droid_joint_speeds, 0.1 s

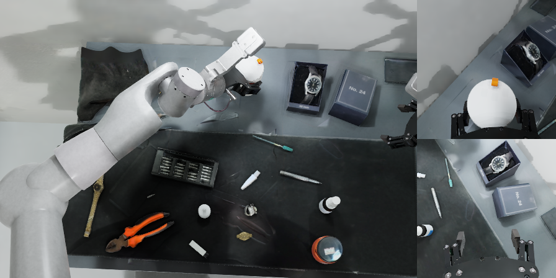R joints 52 76 -42 -79 26 29 80, 460 -391 202, 29 50 -82, 86 -50 0, 71. L joints -70 15 75 -70 -72 47 5, 588 -79 130, 47 -52 -71, -74 -67 0, 64. Camera 142 -10 1208, 26 1 -97, 4 -100 0

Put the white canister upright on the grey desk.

[0.00, 0.00, 0.00, 0.00, 0.00, 0.00, 0.00, 0.00, -0.07, -0.23, 0.00, 0.57, 0.07, -0.15, -0.05, 0.24]
